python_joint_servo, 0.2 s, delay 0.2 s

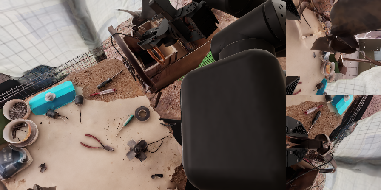R joints -125 -157 105 -163 -117 65 -50, 240 -382 244, 67 -17 -72, -22 -97 2, 25. L joints 72 9 6 -148 7 -3 -4, 267 220 187, 96 -14 -25, -14 -99 1, 108. Camera 182 52 816, 5 -35 -94, -99 -13 0
right.servo_j([-2.174, -2.732, 1.835, -2.845, -2.039, 1.131, -0.867])
right.gripper.move(0.025)
left.servo_j([1.256, 0.163, 0.102, -2.587, 0.129, -0.055, -0.063])
left.gripper.move(0.108)

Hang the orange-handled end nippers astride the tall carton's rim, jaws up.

right.servo_j([-1.921, -3.135, 1.966, -2.917, -1.213, 0.799, -0.196])
right.gripper.move(0.000)
